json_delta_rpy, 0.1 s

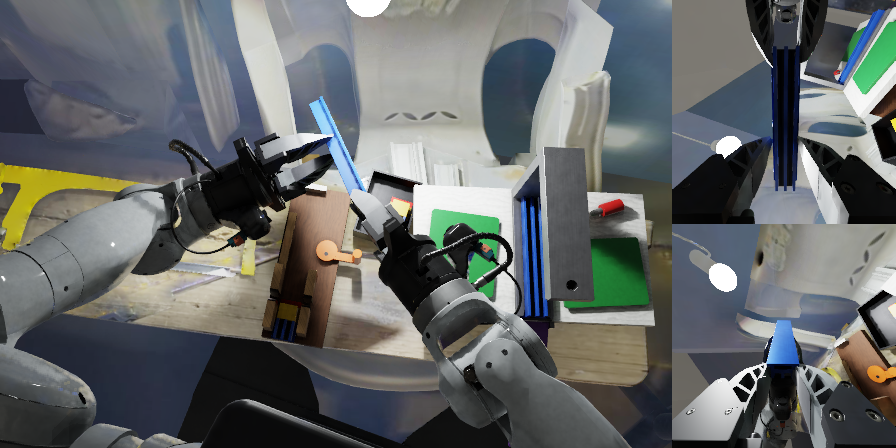R 333 87 231, 57 77 -30, -12 -29 -95, 26. L 402 155 204, 67 -72 15, -10 -29 -95, 30. Camera 88 22 992, 27 10 -96, 35 -94 0

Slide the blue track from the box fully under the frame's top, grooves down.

{"right": {"grip": 0.01}, "left": {"rotation": {"roll": -0.2, "pitch": 0.0, "yaw": 0.1}, "grip": 0.66}}
